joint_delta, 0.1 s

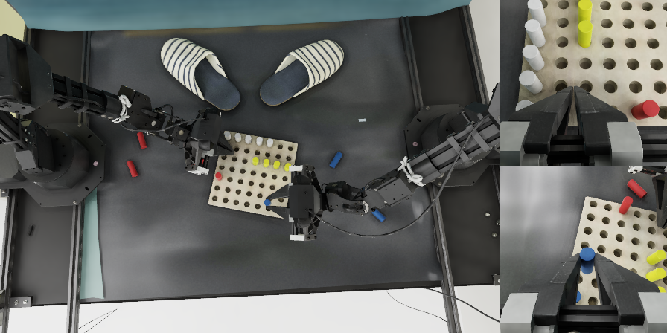R joints 28 9 37 81 -28 -65, -128 -24 101, 10 80 -59, 99 -4 11, 12. L joints 10 13 51 41 -26 -22, 10 65 29, -17 -73 -66, -97 23 0, 0. Camera -219 23 875, 22 -1 -98, -5 -100 0

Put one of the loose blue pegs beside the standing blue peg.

R523531476519448529488 L500506501498503504500
